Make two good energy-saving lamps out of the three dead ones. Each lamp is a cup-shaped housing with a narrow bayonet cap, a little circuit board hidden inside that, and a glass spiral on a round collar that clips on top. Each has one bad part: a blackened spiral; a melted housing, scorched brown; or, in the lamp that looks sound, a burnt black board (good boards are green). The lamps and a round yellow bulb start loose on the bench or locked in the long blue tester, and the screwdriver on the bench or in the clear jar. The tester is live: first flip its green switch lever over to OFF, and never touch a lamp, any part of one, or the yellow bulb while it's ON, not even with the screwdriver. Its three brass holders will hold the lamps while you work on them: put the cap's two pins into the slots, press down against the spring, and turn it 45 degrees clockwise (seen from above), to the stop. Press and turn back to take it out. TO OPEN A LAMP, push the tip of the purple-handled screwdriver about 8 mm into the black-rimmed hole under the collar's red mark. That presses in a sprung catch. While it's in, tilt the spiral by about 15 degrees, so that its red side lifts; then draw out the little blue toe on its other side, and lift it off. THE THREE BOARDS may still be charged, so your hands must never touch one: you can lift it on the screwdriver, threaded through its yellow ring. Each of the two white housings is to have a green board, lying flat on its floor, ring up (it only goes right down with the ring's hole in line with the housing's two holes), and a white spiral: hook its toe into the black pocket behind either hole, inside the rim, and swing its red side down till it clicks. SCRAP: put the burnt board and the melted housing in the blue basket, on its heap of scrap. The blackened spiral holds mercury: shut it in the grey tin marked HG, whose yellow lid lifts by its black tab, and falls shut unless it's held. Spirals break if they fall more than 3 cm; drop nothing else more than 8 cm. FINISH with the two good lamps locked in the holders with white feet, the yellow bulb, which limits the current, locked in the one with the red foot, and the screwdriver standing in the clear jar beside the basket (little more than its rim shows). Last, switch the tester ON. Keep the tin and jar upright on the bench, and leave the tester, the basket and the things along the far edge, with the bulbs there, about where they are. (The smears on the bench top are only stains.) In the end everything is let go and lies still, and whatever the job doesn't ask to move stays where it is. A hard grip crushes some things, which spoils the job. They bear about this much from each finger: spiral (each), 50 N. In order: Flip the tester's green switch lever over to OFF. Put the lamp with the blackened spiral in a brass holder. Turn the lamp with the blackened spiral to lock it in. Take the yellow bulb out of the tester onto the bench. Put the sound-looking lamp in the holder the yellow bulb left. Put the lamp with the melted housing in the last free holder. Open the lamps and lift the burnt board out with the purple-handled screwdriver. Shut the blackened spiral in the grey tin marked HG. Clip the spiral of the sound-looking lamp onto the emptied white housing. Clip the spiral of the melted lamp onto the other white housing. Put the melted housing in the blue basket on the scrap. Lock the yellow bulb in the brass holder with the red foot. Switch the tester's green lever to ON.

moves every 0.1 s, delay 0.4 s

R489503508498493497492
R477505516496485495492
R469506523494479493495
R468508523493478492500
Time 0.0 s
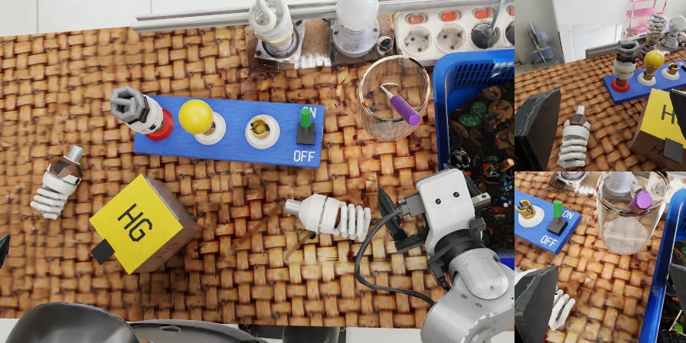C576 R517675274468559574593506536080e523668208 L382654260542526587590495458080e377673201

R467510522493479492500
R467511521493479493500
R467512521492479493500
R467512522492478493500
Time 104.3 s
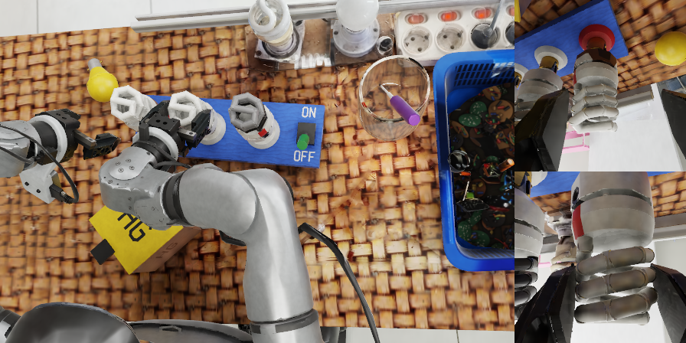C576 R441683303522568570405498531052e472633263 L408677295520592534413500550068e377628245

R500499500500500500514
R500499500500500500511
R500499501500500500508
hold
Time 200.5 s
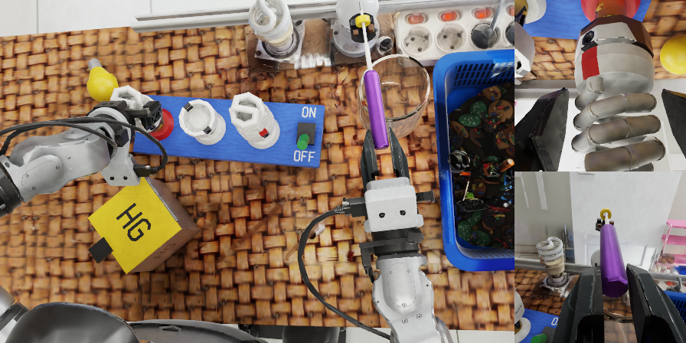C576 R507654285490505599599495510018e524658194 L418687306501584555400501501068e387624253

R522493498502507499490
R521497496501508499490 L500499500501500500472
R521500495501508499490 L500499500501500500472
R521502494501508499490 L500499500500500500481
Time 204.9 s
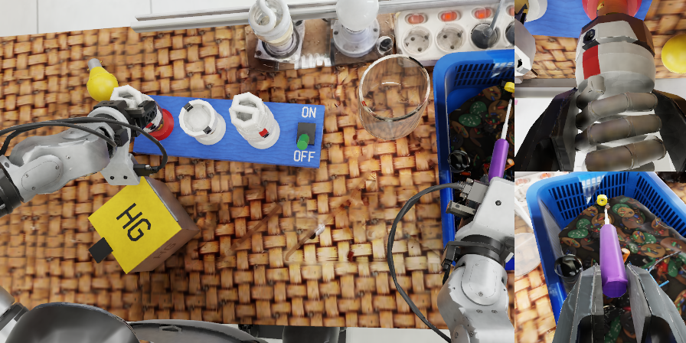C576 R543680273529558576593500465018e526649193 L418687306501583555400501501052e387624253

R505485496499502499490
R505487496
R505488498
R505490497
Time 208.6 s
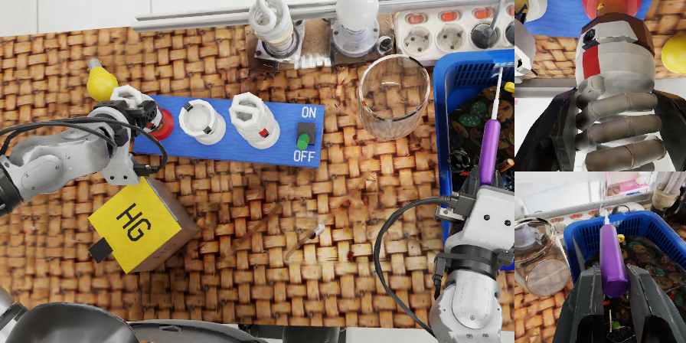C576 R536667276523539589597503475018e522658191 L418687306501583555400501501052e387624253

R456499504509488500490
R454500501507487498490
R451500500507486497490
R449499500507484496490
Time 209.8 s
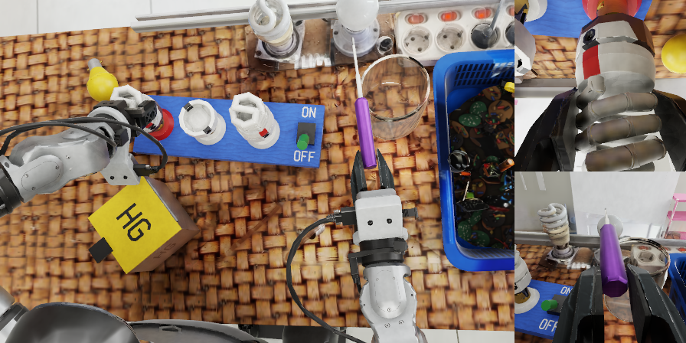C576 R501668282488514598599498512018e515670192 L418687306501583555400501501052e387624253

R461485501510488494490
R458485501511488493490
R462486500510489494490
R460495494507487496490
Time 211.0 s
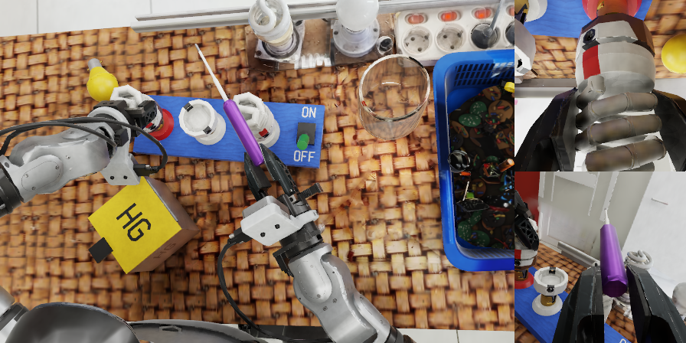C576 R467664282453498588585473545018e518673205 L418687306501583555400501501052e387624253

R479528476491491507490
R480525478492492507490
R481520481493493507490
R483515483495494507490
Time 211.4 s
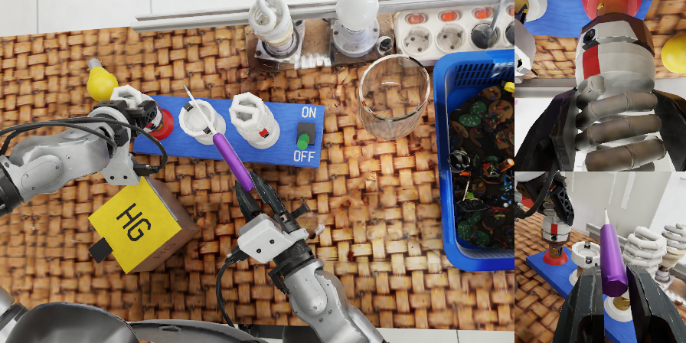C576 R461677275445506584582482555018e517673200 L418687306501583555400501501052e387624253

R485511485496494506490
R485506491497495505490
R485503495497496504490
R484501497498496504490
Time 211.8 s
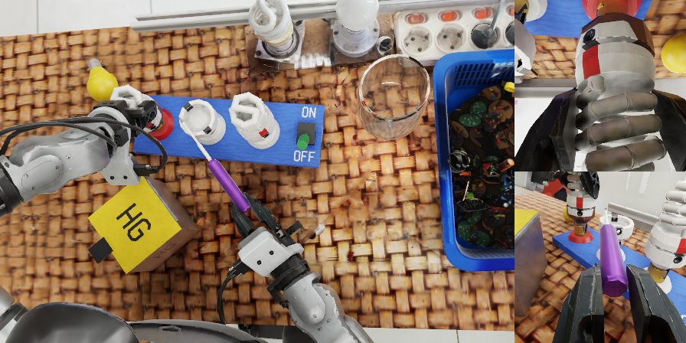C576 R458687269440512579579491561018e515673196 L418687306501583555400501501052e387624253

R485502497498496504490
R485502497498496504490
R485501497498497504490
R485500497498497504490
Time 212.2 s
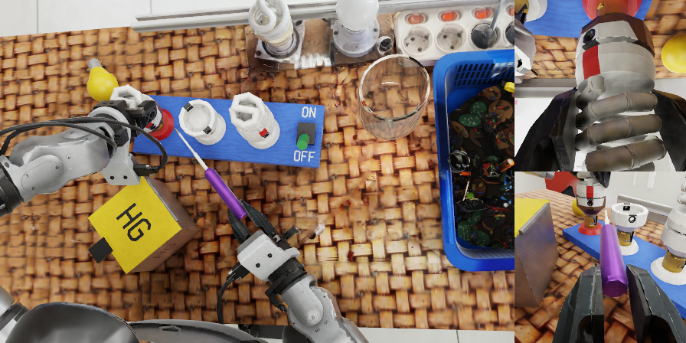C576 R455691267438513577577495563018e513674196 L418687306501583555400501501052e387624253

R487498496499497504490
R489496496499497503490
R490494496500497503490
R490493496500497503490
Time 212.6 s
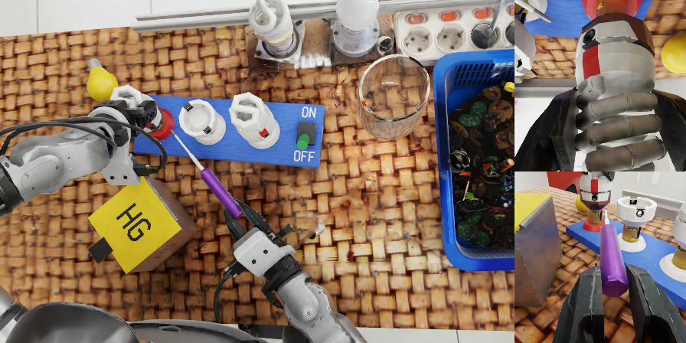C576 R453693268437514576577498564018e512676197 L418687306501583555400501501052e387624253

R491492496501497504490
R491492496501497504490
R493493497501498503490
R495495498
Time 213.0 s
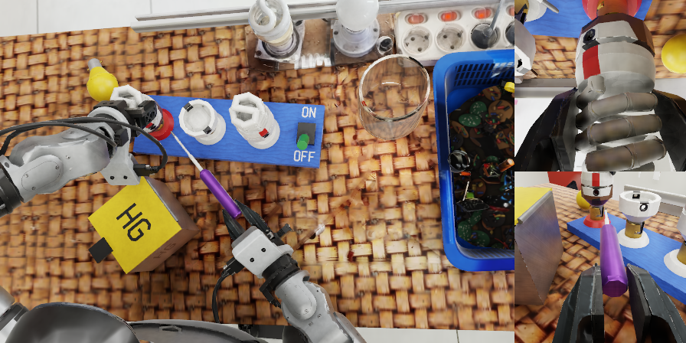C576 R453695268437516576577498564018e512677198 L418687306501583555400501501052e387624253

R497497499
hold
hold
hold
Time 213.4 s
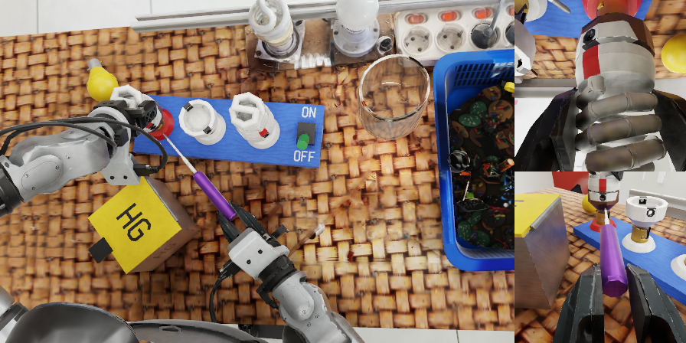C576 R451693267435514574575499566018e511677198 L418687306501583555400501501052e387624253

R499499501
R498498503
R497497504
R497498504
R497498503
R497497503
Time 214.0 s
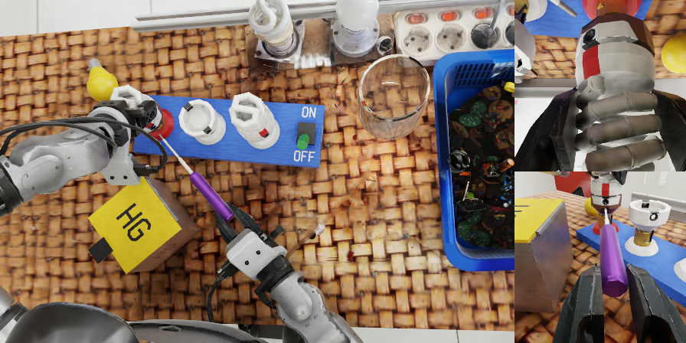C576 R450692267434512574575500567018e511677198 L418687306501583555400501501052e387624253

R498499502
R500500501
hold
hold
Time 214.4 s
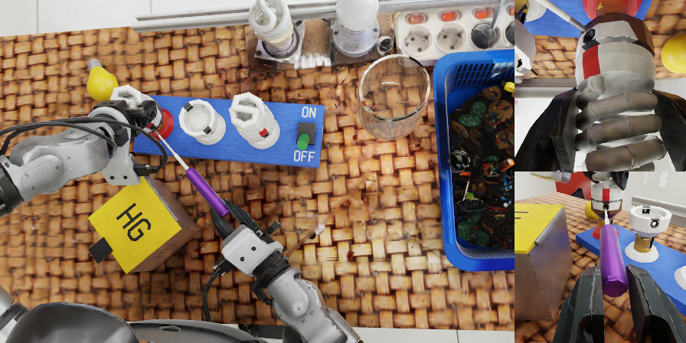C576 R449691268434512574574499567018e511678200 L418687306501583555400501501052e387624253

hold
hold
hold
hold
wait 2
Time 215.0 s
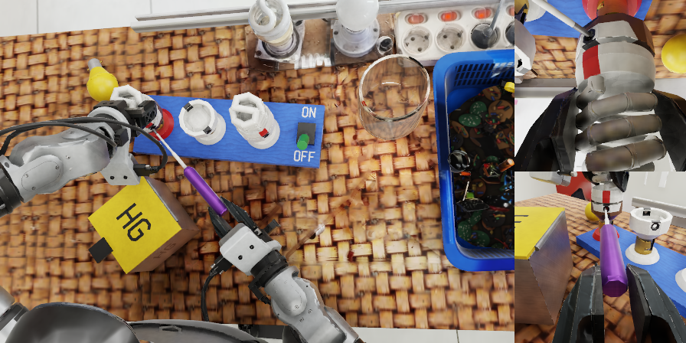C576 R448691268434512574574499567018e511678200 L418687306501583555400501501052e387624253

R501501501
R501502501
R501503501
R501502501
R500500501
R499500502
R498500502
R498500502
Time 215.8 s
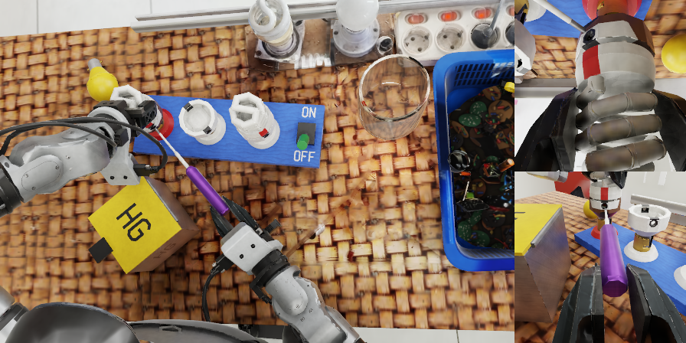C576 R449691269434513574575500566018e511678200 L418687306501583555400501501052e387624253

R498500502
R497501502
R497501502
R500500500
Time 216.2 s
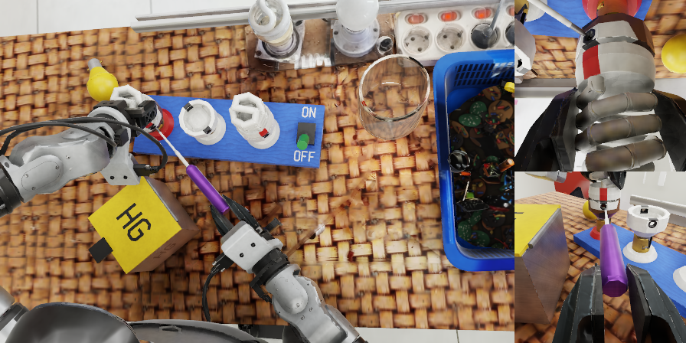C576 R449691269434513574575499566018e511678200 L418687306501583555400501501052e387624253

hold
R500499500
R500499500
R501499499
R502499498
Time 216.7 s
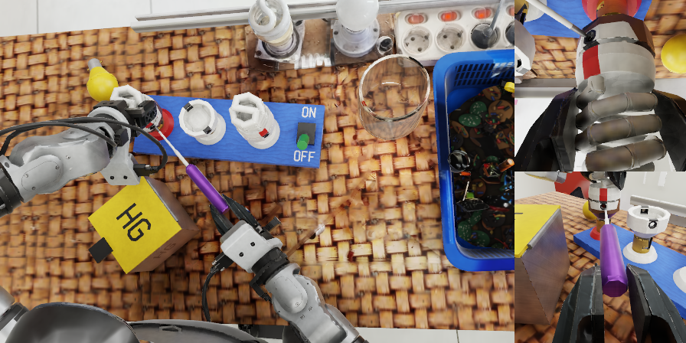C576 R449691269434513574575499566018e511678201 L418687306501583555400501501052e387624253

R501499498
R499498498
R498497498
R497498498
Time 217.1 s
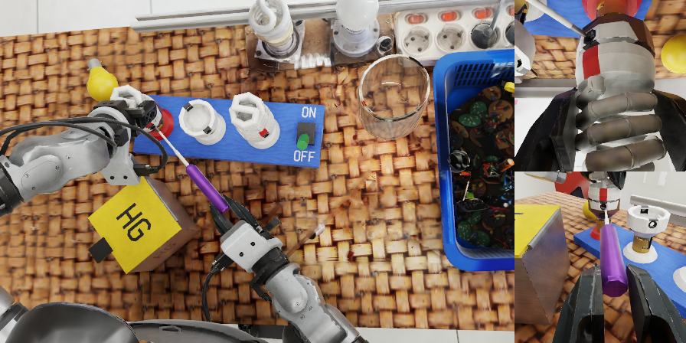C576 R449691269434513574575499566018e511678201 L418687306501583555400501501052e387624253

R497499498
R498501498
hold
hold
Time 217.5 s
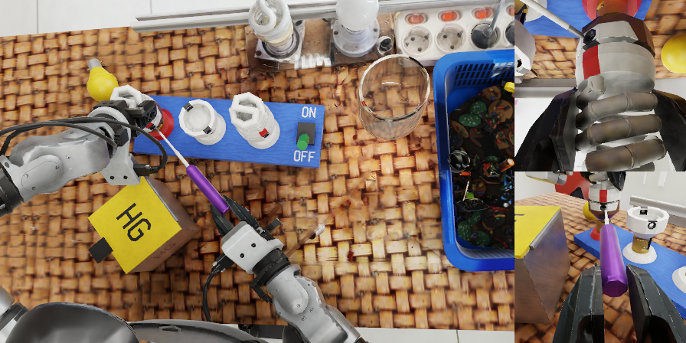C576 R449691269434513574575499566018e511678200 L418687306501583555400501501052e387624253

hold
hold
hold
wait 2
R500499501
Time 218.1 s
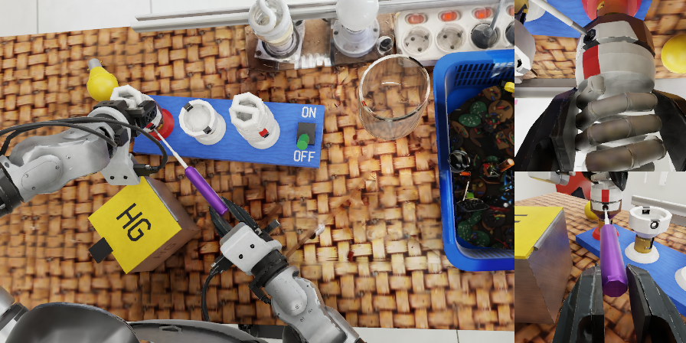C576 R448691269434513574575500567018e511678200 L418687306501583555400501501052e387624253

R499499501
R499500502
R499500502
R498500502
R498501502
R498501502
R499501502
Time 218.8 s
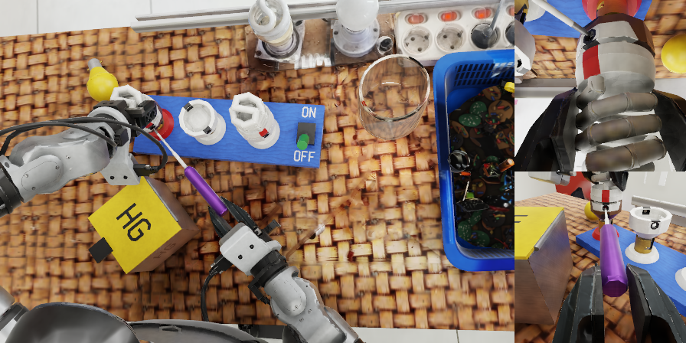C576 R448691269434513574575500566018e511678200 L418687306501583555400501501052e387624253

R498502503
R498501504
R497502504
R497501503
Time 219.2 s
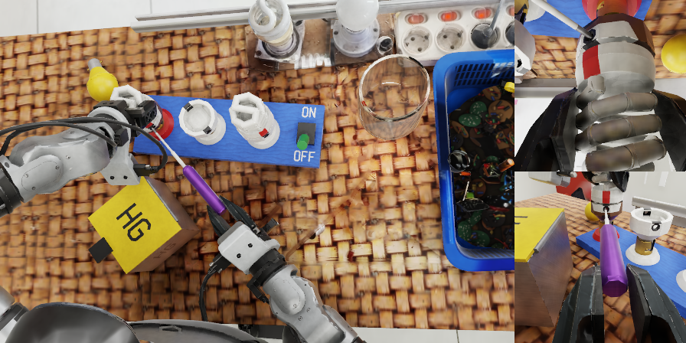C576 R448690269434513574575500567018e510679201 L418687306501583555400501501052e387624253

R497502504
R497502504
R498502503
R499501502
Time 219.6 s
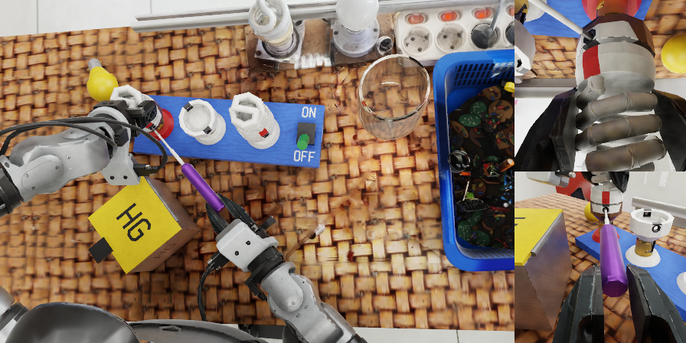C576 R447691270434513574575500566018e510679202 L418687306501583555400501501052e387624253

R500500500
hold
hold
hold
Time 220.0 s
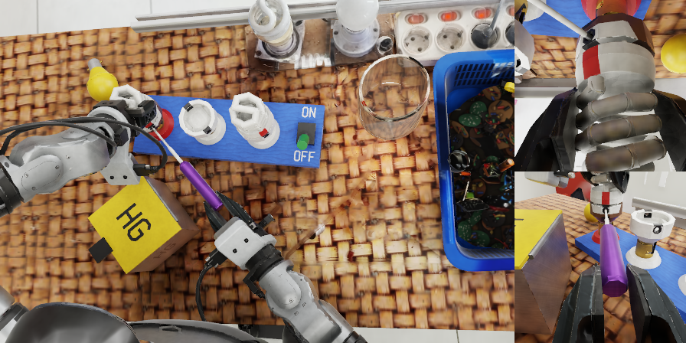C576 R446691271434513574575500566018e509680202 L418687306501583555400501501052e387624253

hold
L499500500497500498490
L499499501494500496490
L498499501492500494490
L498499501491500494490
L498500501491500494490
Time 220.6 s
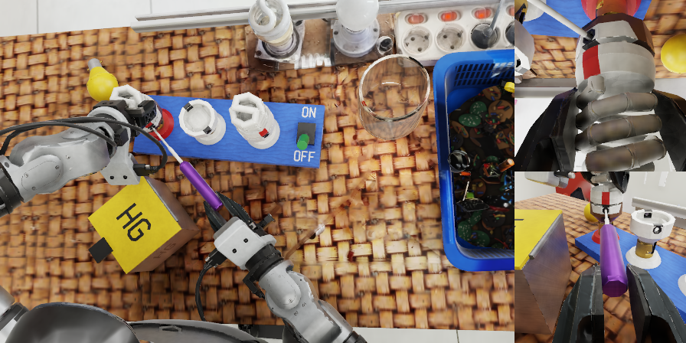C576 R446691270434513574575499566018e509680202 L418687306501583555400501501052e387624253

L498499502491499494490
L497499502491499493490
L497499502491499493490
L499500500494499495490
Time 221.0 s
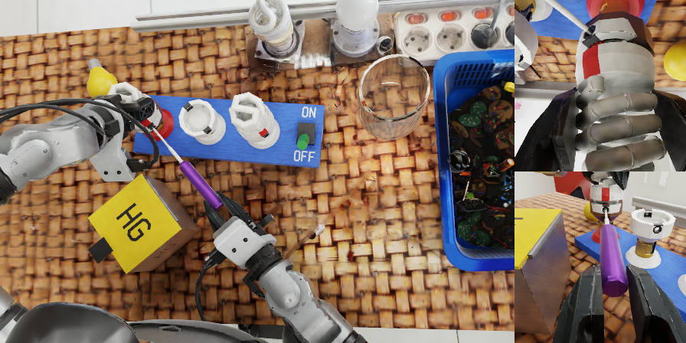C576 R446691271434513574575499566018e509680202 L418687307507587548400508501052e387624253

L500500498497499498490
L501501497
L502501496
L502501495
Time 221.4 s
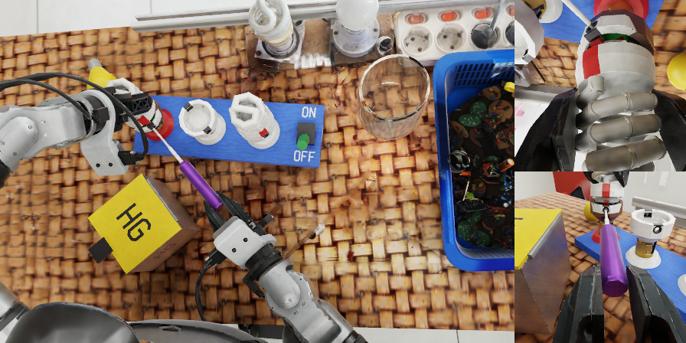C576 R446691271434513574575499566018e509680202 L417686307514591539401515500052e389624254

L501501496
L500501497
L500501498
L500501498
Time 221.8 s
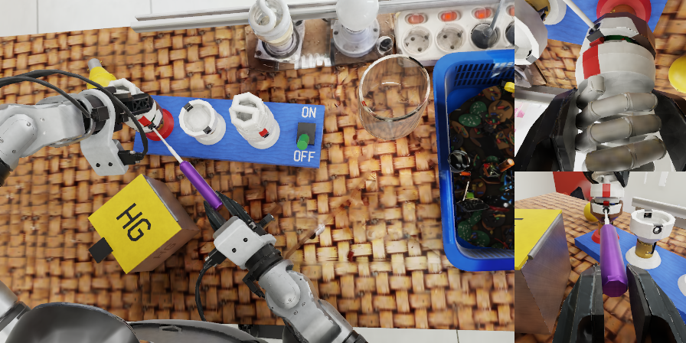C576 R446691271434513574575499566018e509680202 L418686307515591538401516500052e389624255

L500501498
L500501498
L500501498
hold
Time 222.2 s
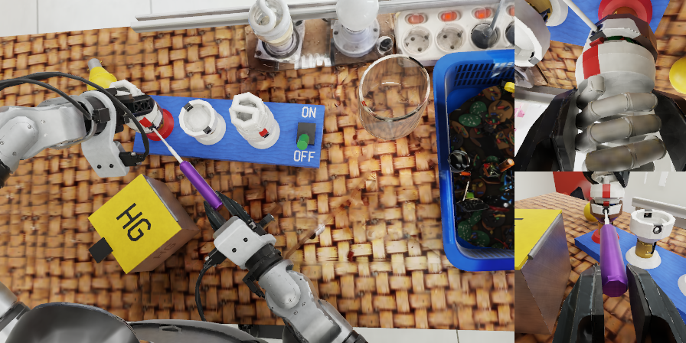C576 R446691271434513574575499566018e509680202 L418686306515591538401516500052e389624254

hold
L500499499
L500497499
L500496500
L500495501
L499494502
L499494502
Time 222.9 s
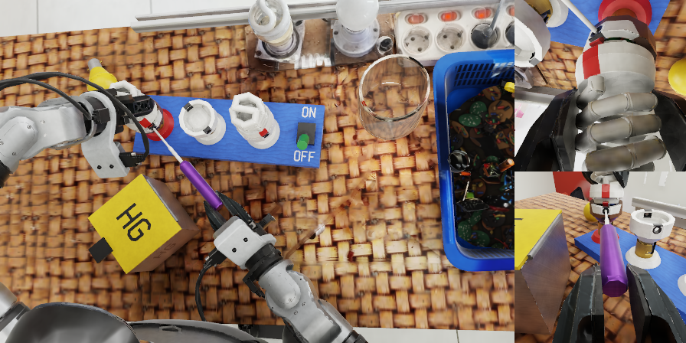C576 R446691271434513574575499566018e509680202 L418686306515591538401516499052e388624254

L499494503
L499493504
L498492504
L498492505
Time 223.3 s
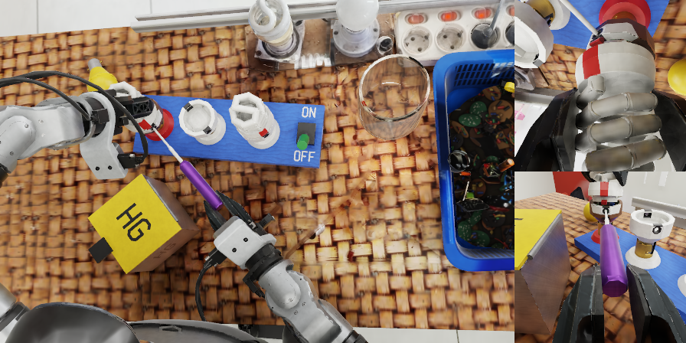C576 R446691271434513574575499566018e509680202 L418686305515592537401516500052e388624254

L498492505
L497492505
L498492505
L498492505
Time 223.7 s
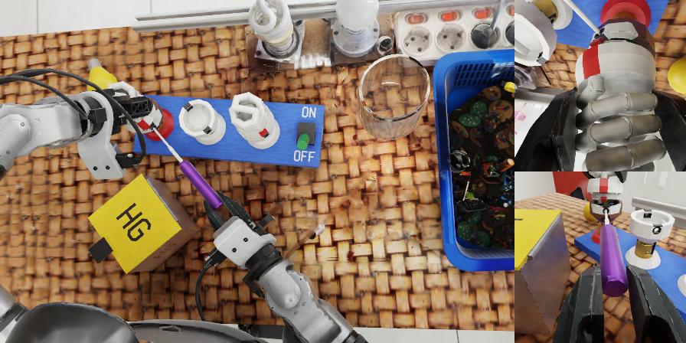C576 R446691271434513574575499566018e509680202 L418684305516592536401517500052e389623254

L497491505
L498491505
L498492505
L498494505
